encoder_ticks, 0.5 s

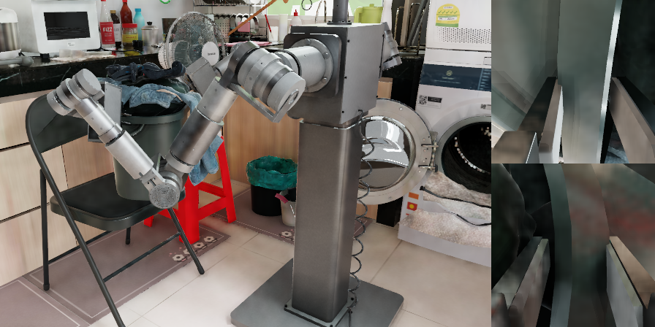R joints 153 -106 -118 -77 37 80 61, 505 160 756, 43 73 -54, 4 -61 -79, 24. L joints -119 -72 51 -113 -92 122 -57, 430 446 762, 36 -87 -35, 18 -31 93, 21. Camera -548 1217 1064, 55 -76 -34, -81 -59 0
3793,841,703,1169,2473,2959,2746,24,698,1233,2627,760,1001,3441,1402,21

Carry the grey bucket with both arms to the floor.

3780,836,684,1120,2468,2984,2784,18,738,1260,2601,734,940,3436,1385,15
